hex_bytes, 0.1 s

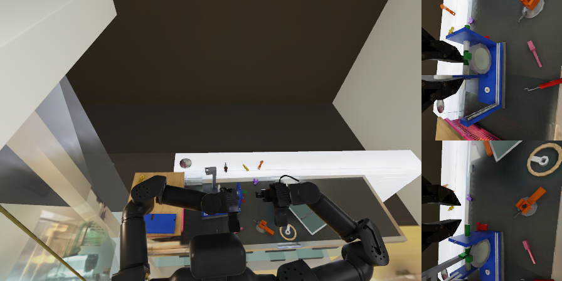R 278 966 535, -10 85 51, -99 -2 -16, 28. L 91 991 520, -4 86 51, -99 4 -14, 31. Camera 1179, 1 73 68, 100 -2 0

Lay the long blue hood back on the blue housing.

800800800800800800B9479593479381A7F97F5B2B
